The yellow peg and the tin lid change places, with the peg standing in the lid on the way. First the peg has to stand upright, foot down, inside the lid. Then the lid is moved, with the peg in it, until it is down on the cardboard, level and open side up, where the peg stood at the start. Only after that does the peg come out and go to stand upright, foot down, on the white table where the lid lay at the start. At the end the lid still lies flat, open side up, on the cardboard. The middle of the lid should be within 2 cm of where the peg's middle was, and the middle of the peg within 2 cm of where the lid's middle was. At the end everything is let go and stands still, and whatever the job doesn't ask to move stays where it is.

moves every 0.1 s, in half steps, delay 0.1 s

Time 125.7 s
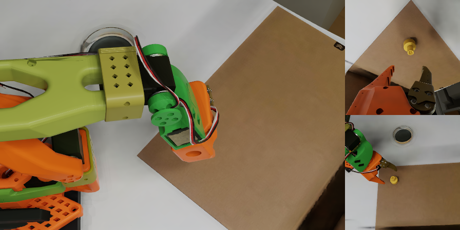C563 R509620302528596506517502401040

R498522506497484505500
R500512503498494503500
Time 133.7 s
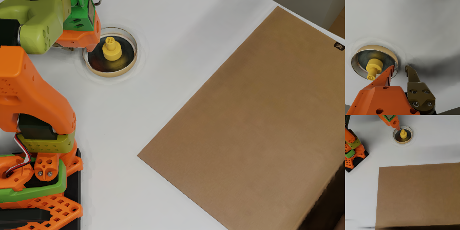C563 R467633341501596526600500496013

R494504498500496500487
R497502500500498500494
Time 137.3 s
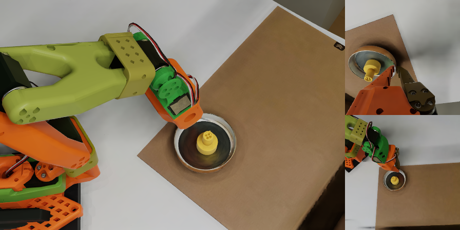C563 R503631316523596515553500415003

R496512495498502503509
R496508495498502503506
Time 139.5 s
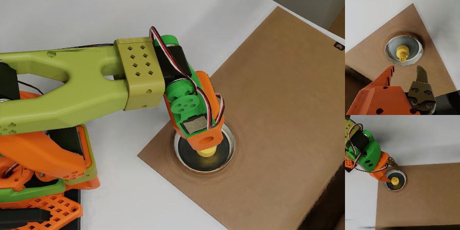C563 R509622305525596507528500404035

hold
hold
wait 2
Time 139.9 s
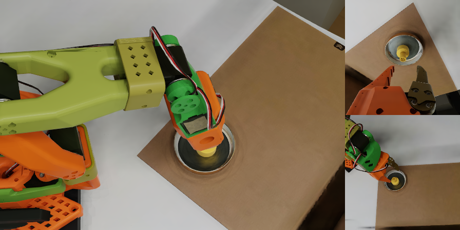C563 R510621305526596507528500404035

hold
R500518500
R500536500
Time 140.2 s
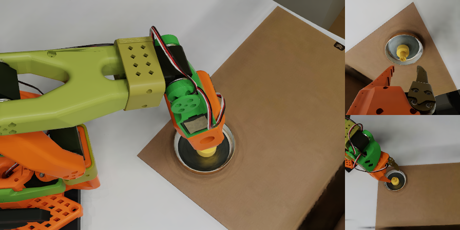C563 R510622305527596507528500404035

R496546499
R496546499
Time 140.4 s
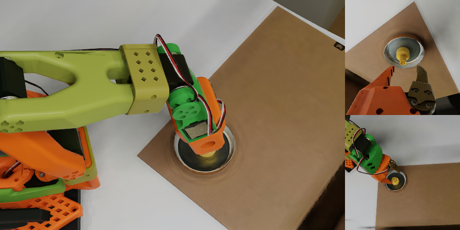C563 R510627305526596507527500404035

R496536499
R496524499
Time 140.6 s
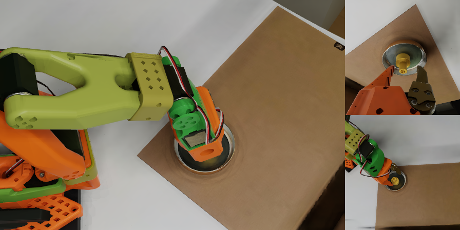C563 R510631305526596507527500404035

R496512502499498502490
R495508507499496502490
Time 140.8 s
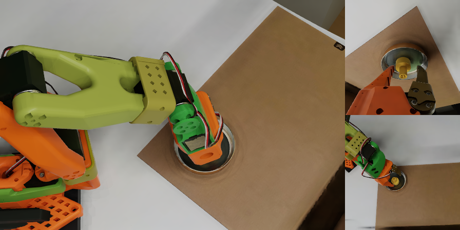C563 R510632305525596507527500404033

R495504507500496500467
R496502502500498500472
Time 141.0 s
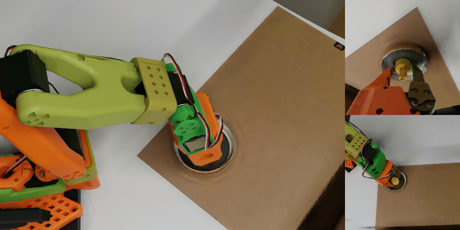C563 R510632305525596507527500404023

R497502500499498502477
R497502500500498500477
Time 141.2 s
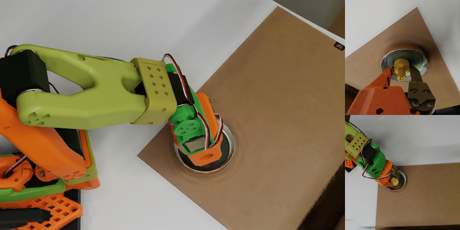C563 R510632305525596507527500404023

R497500500500500500477
R497486500
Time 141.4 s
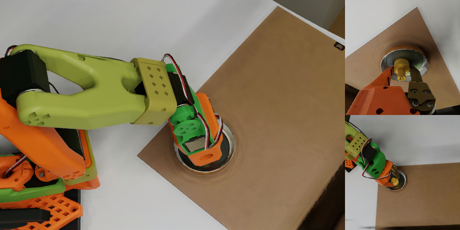C563 R510632305526596507527500404023

R497472500
R503460502
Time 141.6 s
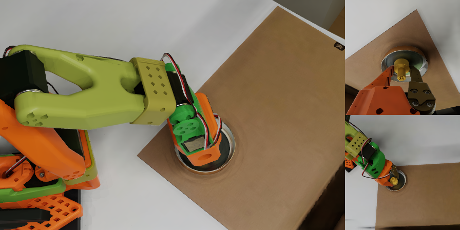C563 R509630304523597506527500404023

R506458502
R506474502
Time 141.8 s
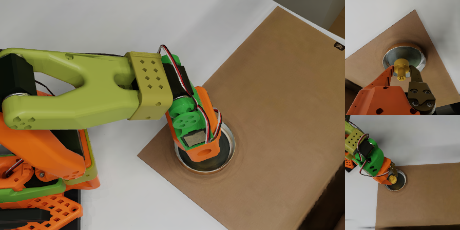C563 R509627305523597506527500404023

R505488503
R503494502
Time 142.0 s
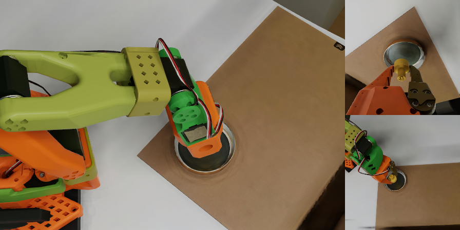C563 R509626305524597507527500404023

R504494501
R504494501
R503496502
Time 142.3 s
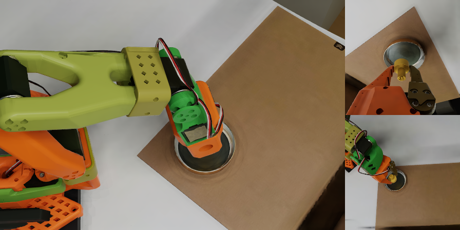C563 R509626305524597507527500404023

R502496501
hold
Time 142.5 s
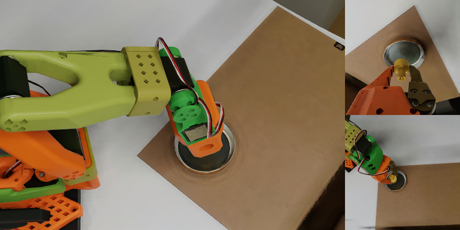C563 R510626305525597507527500404023

hold
hold
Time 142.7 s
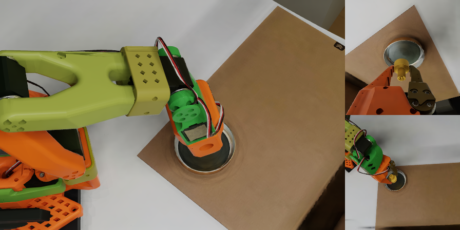C563 R510626305525597507527500404023

hold
R496500517500490500490
R492500531500478500490
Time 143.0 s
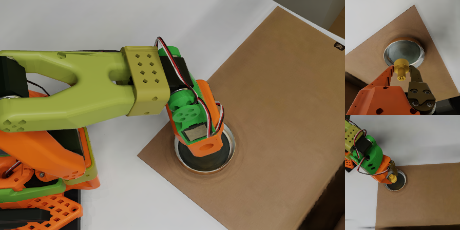C563 R509625306525597508530500405023

R482500556500464500490
R472502571499452502490
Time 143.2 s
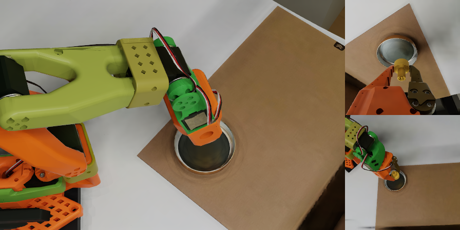C563 R508625312525596512542500409023

R459504574498448503490
R450504573499446502490
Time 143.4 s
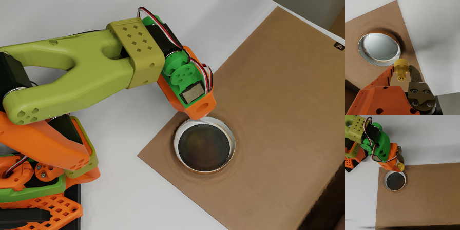C563 R503625321522596517562500422023

R440504570499444502490
R433504565499444502490
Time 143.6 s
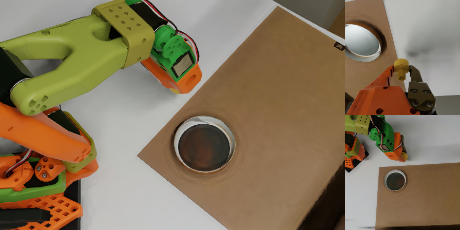C563 R498625327518596520573500432023

R429504558499446502490
R425506550496446502490
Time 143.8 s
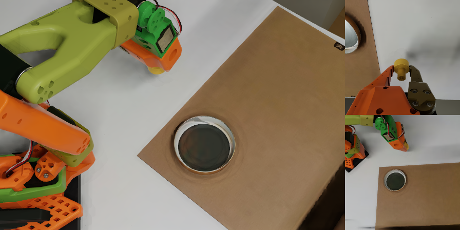C563 R491625333514596523585500448023

R429510538496452502490
R433514528497458500490
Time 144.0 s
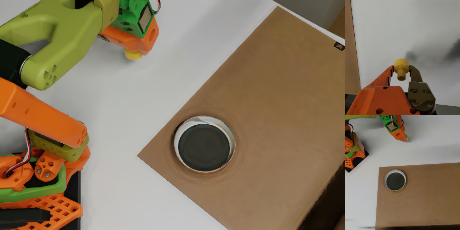C563 R483625338509597524593500464023

R457532516497474500490
R480548508500488500490
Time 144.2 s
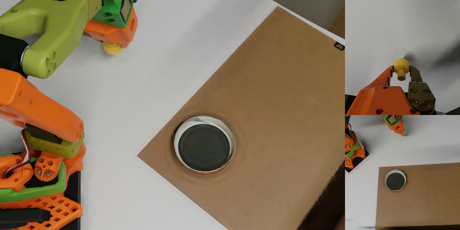C563 R478627341507596527597500474023

R491544496496496502490
R495532494494498501490
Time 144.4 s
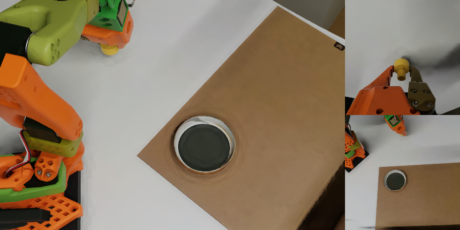C563 R478631341507596527597500475023

R496518495497498500514
R497512493496498502514
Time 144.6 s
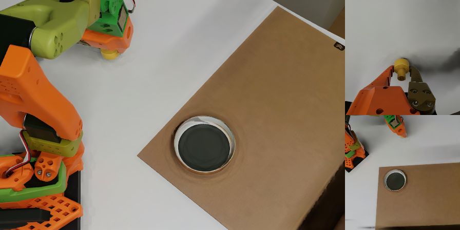C563 R477633341506596527597500476023

R496508495497498500512
R498506496
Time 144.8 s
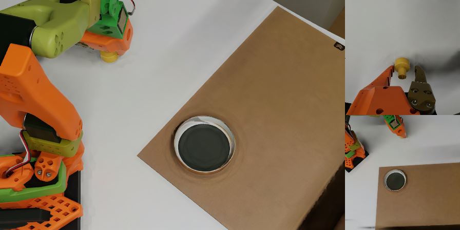C563 R477633341507596527597500476035

R496506495
R496506495
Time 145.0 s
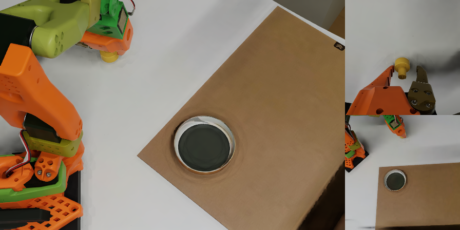C563 R477633341506596526597500476035

R498506496
R500504497
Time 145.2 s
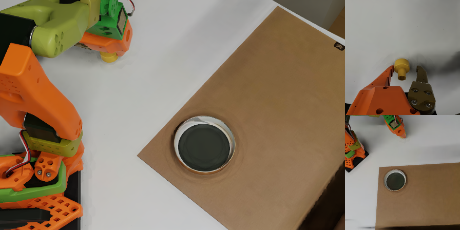C563 R477633340506596526597500476035

hold
R501488498
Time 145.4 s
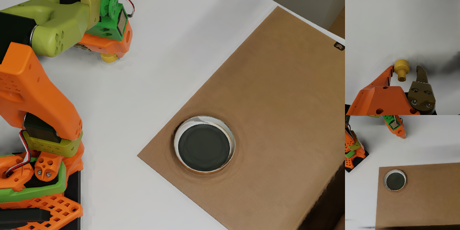C563 R477634340506597525597500476035

R503474500499502502500
R507448500500504500510
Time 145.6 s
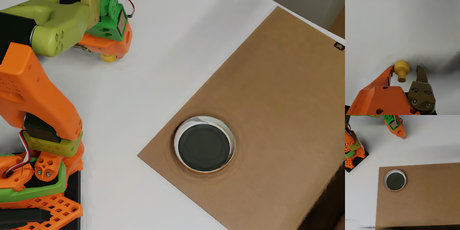C563 R477633339505597523597500476035

R510428503506506499510
R503428485506504499512
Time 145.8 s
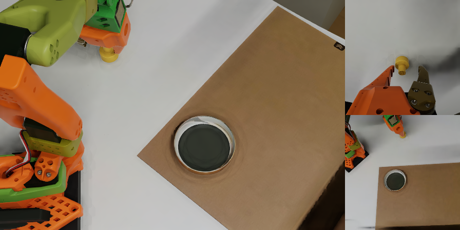C563 R477626339505597523597500476043

R497434466504502498507
R498454469504504498506
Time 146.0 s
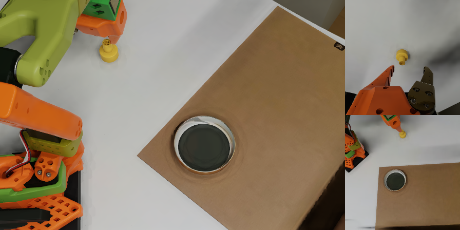C563 R476619335506597523597500476049

R500472480
R501486488
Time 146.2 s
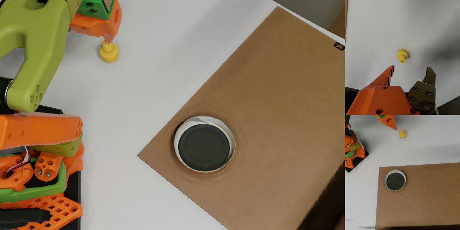C563 R476616333506597524597500475051

R502494497
R504496501
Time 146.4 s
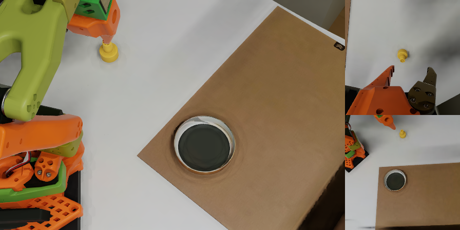C563 R476616333506597525597500475051

R504496501
R503496500
R503496500
hold
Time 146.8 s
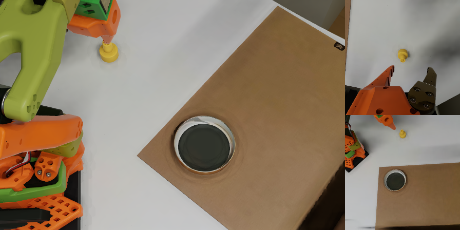C563 R476616333506597525597500475051

hold
hold
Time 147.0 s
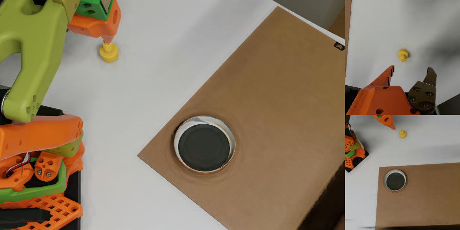C563 R476616333506597525597500475051

hold
hold
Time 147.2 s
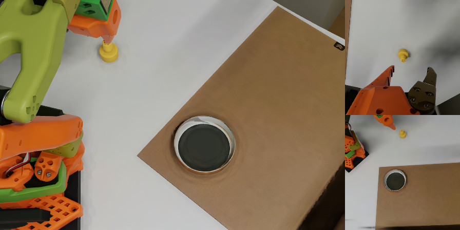C563 R476615333506597525597500475051

hold
hold
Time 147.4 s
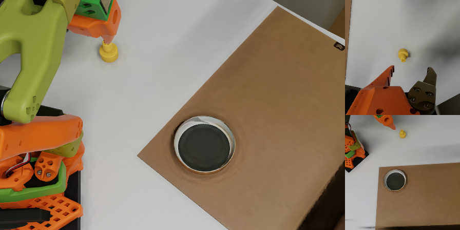C563 R476615333506597525597500475051

hold
hold
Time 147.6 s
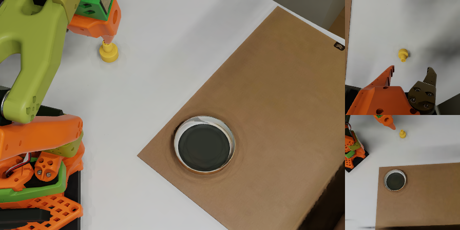C563 R476615333506597525597500475051

hold
hold
